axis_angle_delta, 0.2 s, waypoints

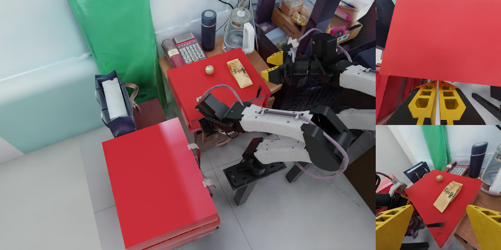R 273 -20 191, 61 73 -31, 67 -68 -28, 94. L 211 237 66, 54 4 -84, 8 -100 1, 0. Camera -241 468 916, 48 -16 -86, -38 -92 -4

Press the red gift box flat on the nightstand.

right position: 0.1 0.0 0.0; rotation: 0.09 0.40 -0.91 0.5
left position: 1.0 0.3 0.7; rotation: -0.15 -0.46 0.87 1.1
